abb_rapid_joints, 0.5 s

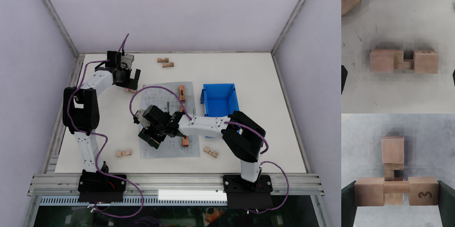R joints 63 109 72 -20 -6 0, 190 93 50, 18 54 -82, 91 -41 -7, 65. L joints -7 116 85 -22 7 9, 486 235 57, 57 -18 -80, -30 -95 0, 87. Camera -173 1 948, 48 2 -88, 1 -100 -2
T_ROB_R: MoveAbsJ [62.5,108.6,72.1,-19.5,-5.6,-0.1], vmax, fine, tool0;
T_ROB_R: g_MoveTo 64.7;
T_ROB_L: MoveAbsJ [-6.8,116.2,84.6,-22.2,6.6,9.0], vmax, fine, tool0;
T_ROB_L: g_MoveTo 86.8;

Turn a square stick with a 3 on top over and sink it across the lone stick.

T_ROB_R: MoveAbsJ [62.7,109.6,71.0,-17.0,-5.0,-0.3], vmax, fine, tool0;
T_ROB_R: g_MoveTo 23.4;
T_ROB_L: MoveAbsJ [-7.4,119.2,80.3,-14.9,6.2,8.3], vmax, fine, tool0;
T_ROB_L: g_MoveTo 87.2;
